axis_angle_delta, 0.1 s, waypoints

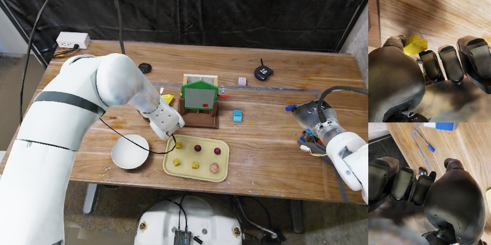R 437 -324 238, 28 -22 -93, -96 -14 -26, 28, tips 4 -139 243, 4 -174 243, 13 -139 144, 30 -147 139, 45 -146 122. L 609 134 44, 29 -23 -93, 43 90 -9, 27, tips -38 142 237, -41 179 239, -17 145 149, 0 151 138, 18 158 128. Camera 38 19 900, 52 2 -86, 4 -100 0

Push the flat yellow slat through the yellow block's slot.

right position: 0.0 0.1 0.0; rotation: 0.44 -0.90 0.06 0.4; gripper: 3.0; thumb: 0.0 -0.1 0.0; index: 0.0 0.1 -0.1
left position: 0.8 0.5 1.4; rotation: -0.16 -0.07 -0.99 6.9; gripper: 0.0
